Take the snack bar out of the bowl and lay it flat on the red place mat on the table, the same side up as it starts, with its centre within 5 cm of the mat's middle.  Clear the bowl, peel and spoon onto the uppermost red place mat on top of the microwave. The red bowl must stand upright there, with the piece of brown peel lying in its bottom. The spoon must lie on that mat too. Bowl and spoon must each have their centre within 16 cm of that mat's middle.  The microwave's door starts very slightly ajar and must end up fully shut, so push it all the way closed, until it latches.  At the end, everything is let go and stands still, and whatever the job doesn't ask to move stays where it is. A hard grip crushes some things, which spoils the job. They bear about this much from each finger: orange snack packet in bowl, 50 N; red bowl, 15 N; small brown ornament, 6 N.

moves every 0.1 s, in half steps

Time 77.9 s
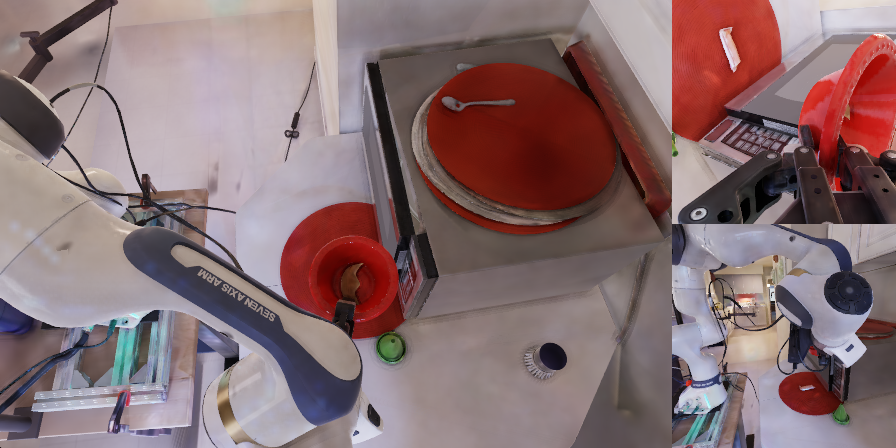C563 R508673303517560578514420559016e406584312

R599410608492528501500
R612432613492528501500
R621448615493528499500
R628466615494526501500
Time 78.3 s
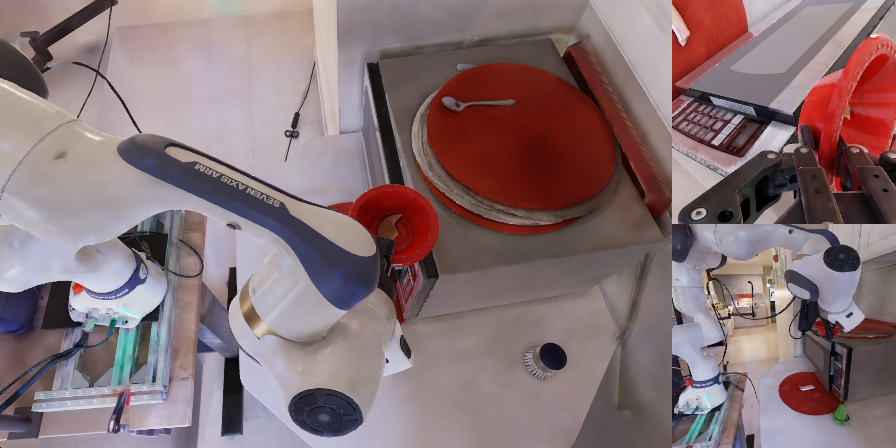C563 R523661322526563573522422559016e402582321

R631478615496526499500
R638488613496524499500
R646492612497524498500
R655496611498522499500
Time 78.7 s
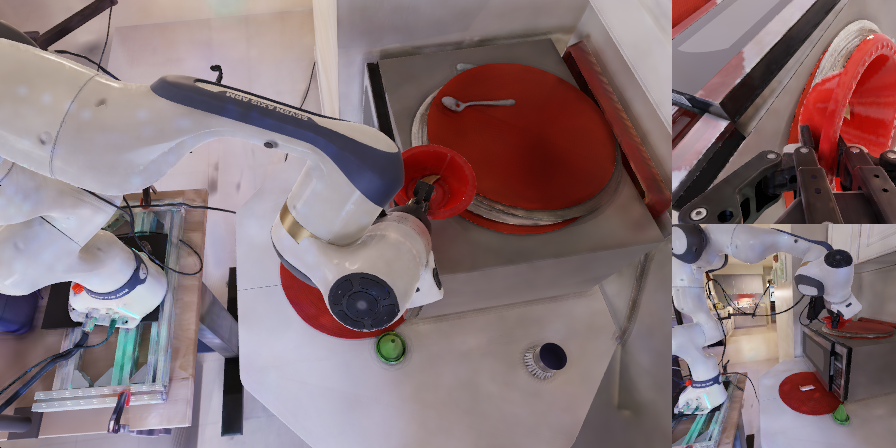C563 R540658341534566568530425558016e406582325

R661500613501522498500
R665502611501520498500
R666506609498520499500
R651514595498518499500
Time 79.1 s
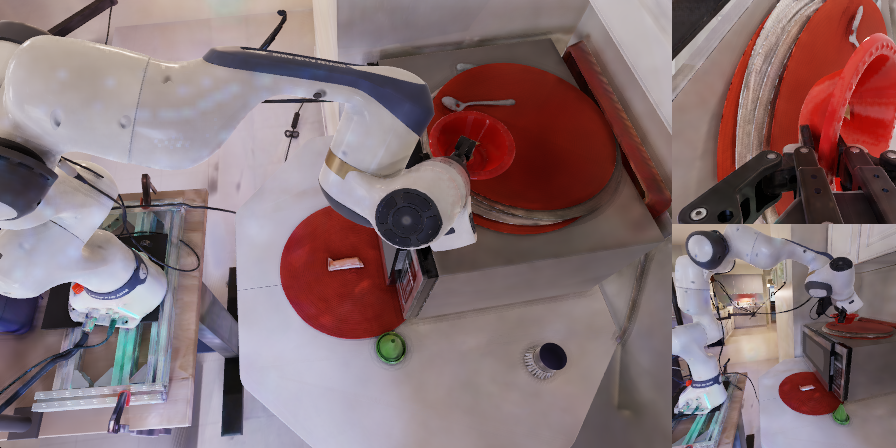C563 R558658360540566564536425555016e416586326

R637520582498516499500
R603540550498510499500
R575554521500506497500
R553554501
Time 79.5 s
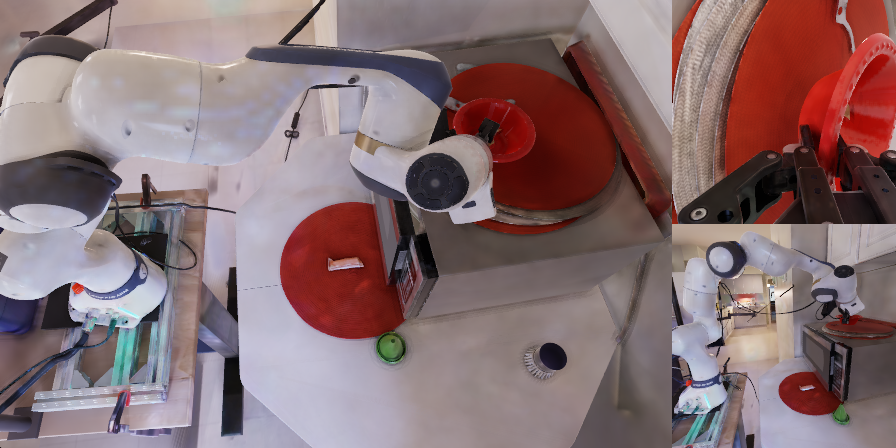C563 R569663370542566562540425553016e426592326

R540548491
R533538493
R530532498497500495500
R528522499498500493500
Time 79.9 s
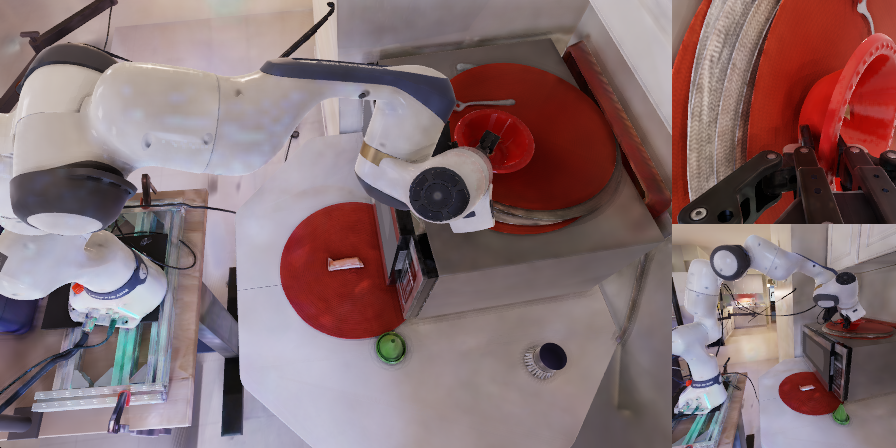C563 R570668369542567561542426552016e429594325

R527514501498498493500
R526510500498498493500
R526506500498498493500
R526506500498498493500
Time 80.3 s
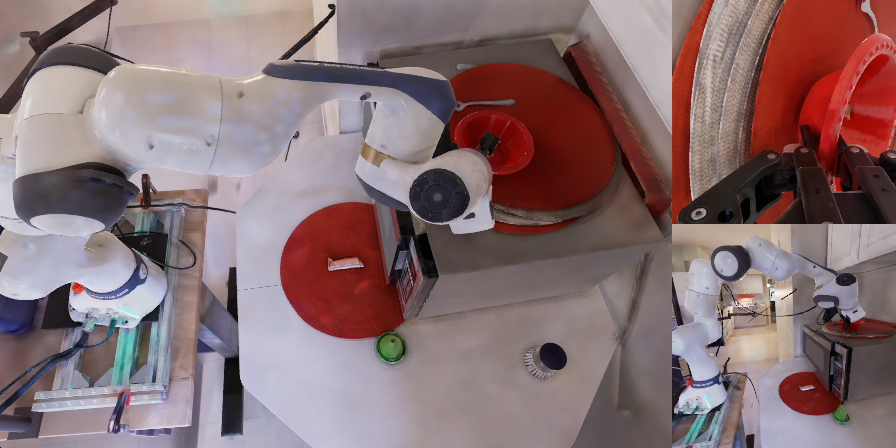C563 R571669369542567561541426552016e429594325

R526506500498498493500
R523508500498500493516
R517506501498500496516
R509504502500500497513
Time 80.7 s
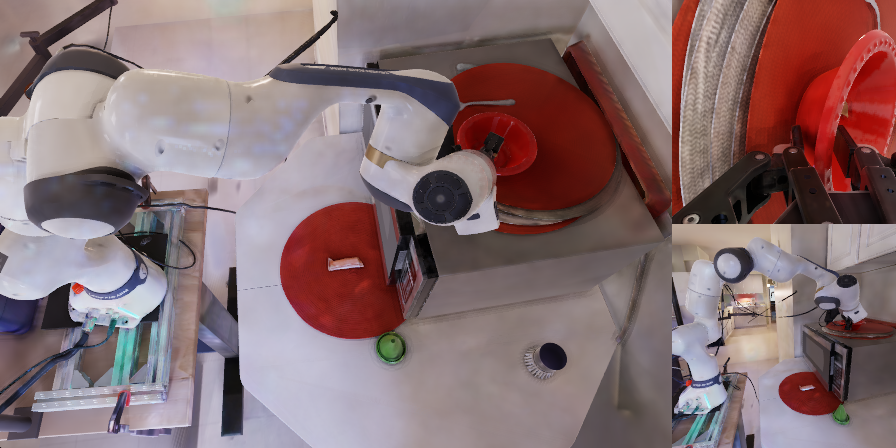C563 R573670369544566561539425553030e431595325

hold
hold
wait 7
R497500498
R497500498
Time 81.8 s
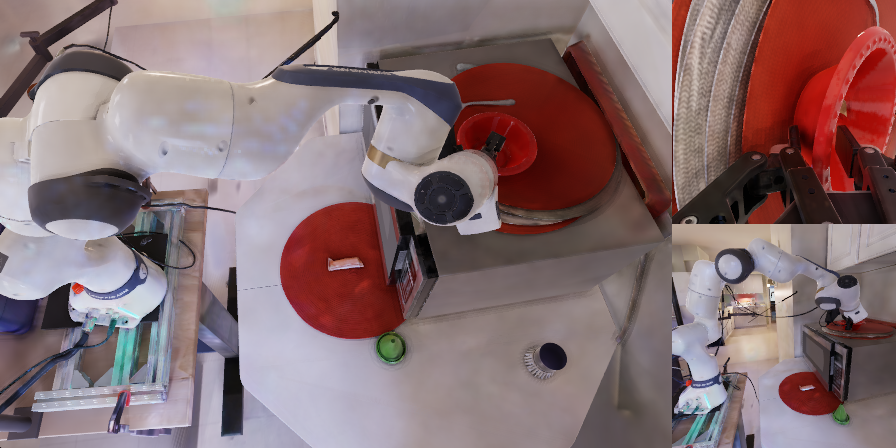C563 R574670369544565561539424553032e431596325

R497500498
R496500499
R496500499
R496500499
R496500499
R496500499
hold
R489488489
R480474477
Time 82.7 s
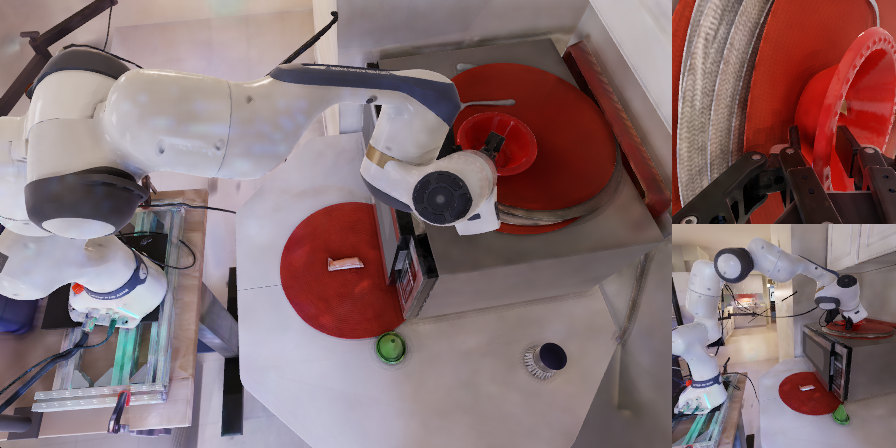C563 R573669368545566561539425553032e430595325

R468454460
R455440447
R447428441
R441424439
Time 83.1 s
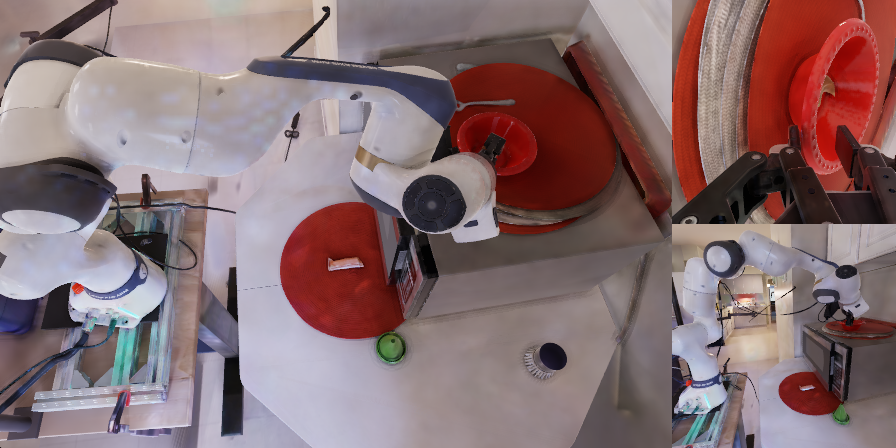C563 R570660360546565560539424553032e424591325

R443420446500496503540
R446418452500496503540
R459444471500496503540
R471472488501498506540
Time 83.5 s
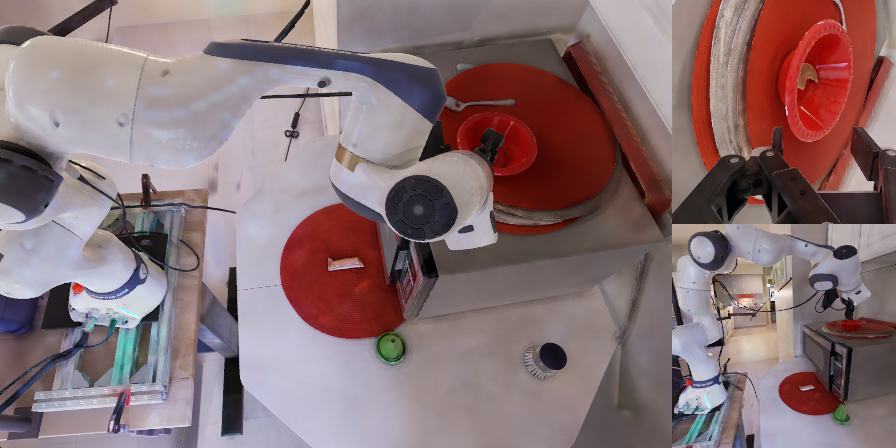C563 R564648352547565560537424554059e416586325

R483496499502498507534
R491508505502498507525
R495508503502498507515
R496504505503498505506
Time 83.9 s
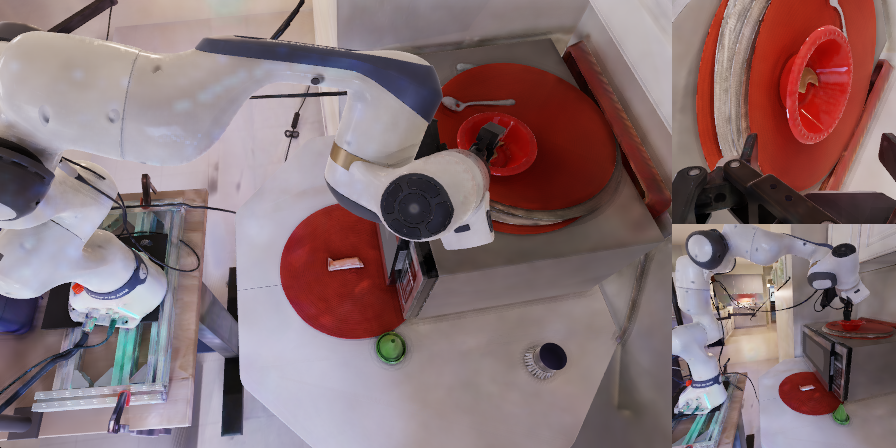C563 R562648353546566560538425554089e415586325

hold
hold
hold
R506500499
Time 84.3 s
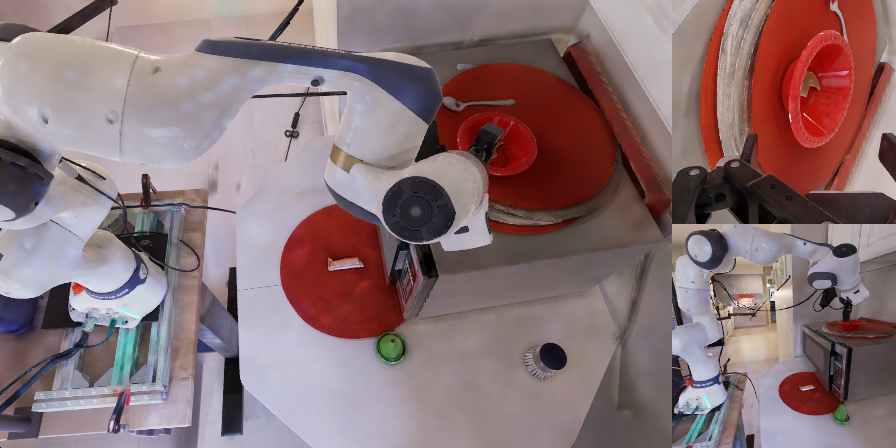C563 R561649353544566561539425553089e415586325

R506498502
R506498502
R506498502
R504500501
R504502498
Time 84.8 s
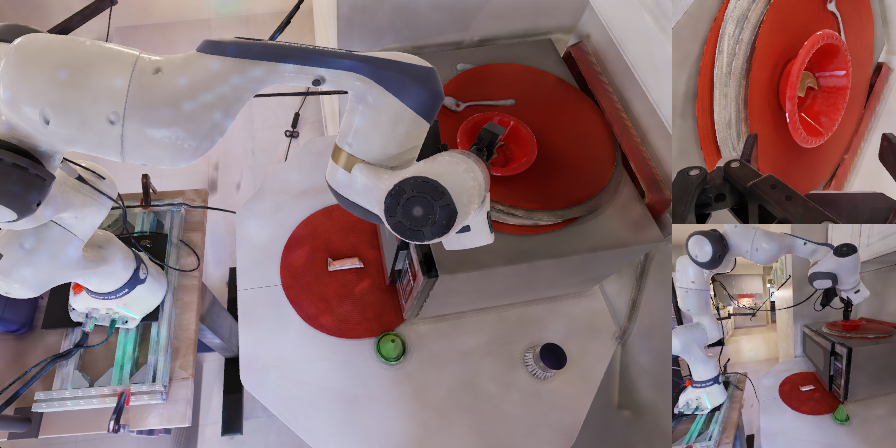C563 R562648353544566561539424553089e415586325

hold
hold
hold
hold
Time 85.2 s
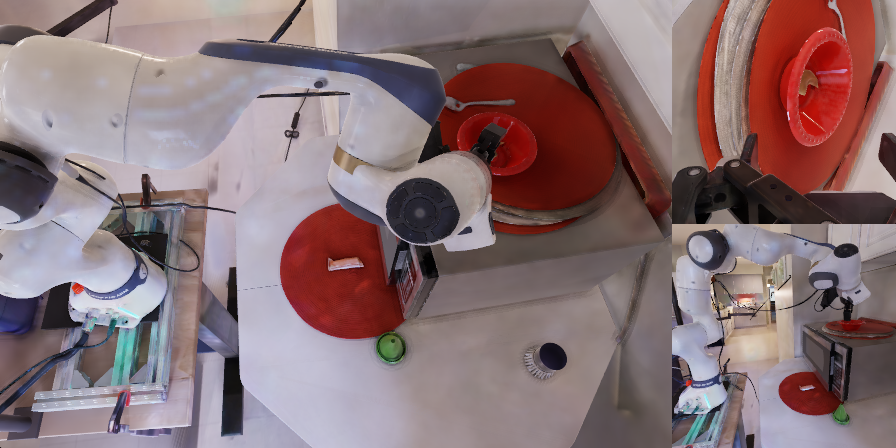C563 R562649353544566561539425553089e416586325

hold
R474514500490502503460
R449530501481502505460
R403554500464506510460
